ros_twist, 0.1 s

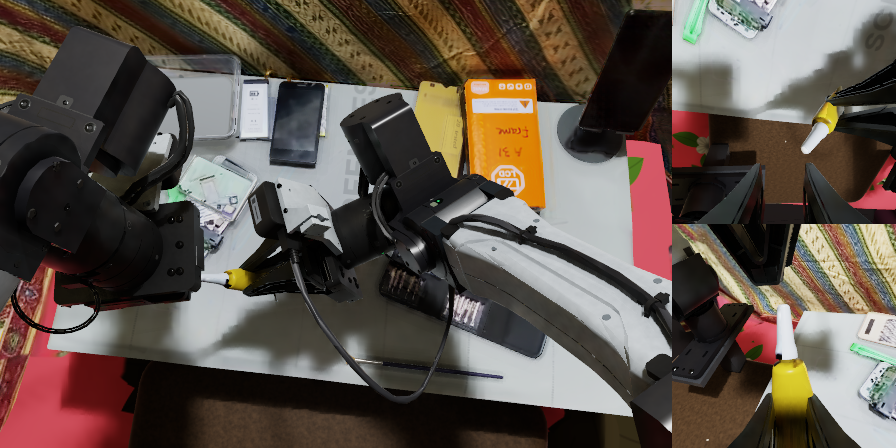R 228 90 124, -34 89 -30, 94 29 -20, 20. L 214 150 188, -3 -12 -99, 11 -99 11, 26. Camera 126 7 663, 28 1 -96, 1 -100 -1

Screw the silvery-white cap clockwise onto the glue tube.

right_twist: {linear: {x: 0.000, y: 0.000, z: 0.000}, angular: {x: 0.00, y: 0.00, z: 0.00}}
right_gripper: {position: 0.013}
left_twist: {linear: {x: 0.014, y: 0.000, z: -0.011}, angular: {x: -0.63, y: 0.33, z: 0.89}}
left_gripper: {position: 0.026}
